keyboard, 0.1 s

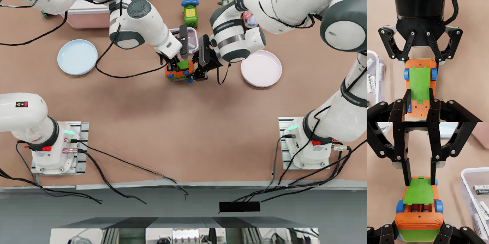R 11 974 525, -73 68 0, -1 -1 100, 61. L -38 922 526, 29 96 3, 2 2 -100, 34. Camera 1030, -1 96 28, 100 1 0

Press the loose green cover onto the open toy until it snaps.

R> x40 L> x34
